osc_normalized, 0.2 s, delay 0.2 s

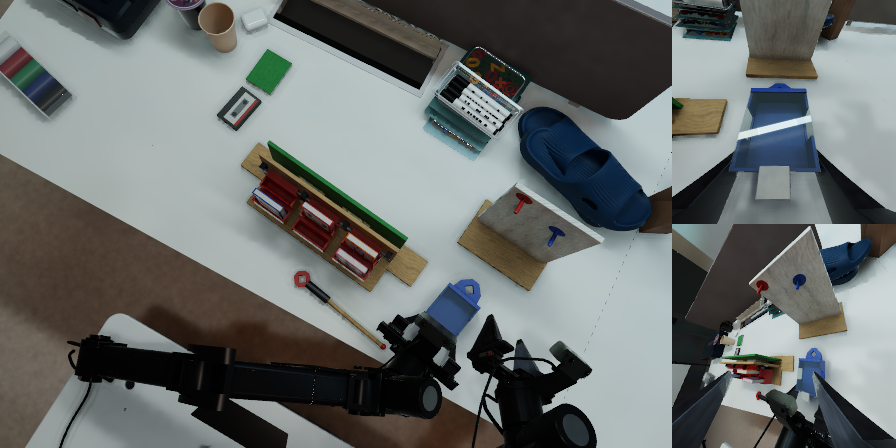R 377 -294 262, 78 39 -50, -2 -78 -63, 87. L 353 -231 46, 82 -22 -53, -19 -98 10, 74. Camera 248 -73 1126, 17 10 -98, 48 -87 0

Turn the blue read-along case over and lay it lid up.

[0.000, 0.000, 0.000, 0.000, 0.000, 0.000, -0.99, 0.004, -0.007, -0.016, 0.040, -0.015, 0.007, -0.39]
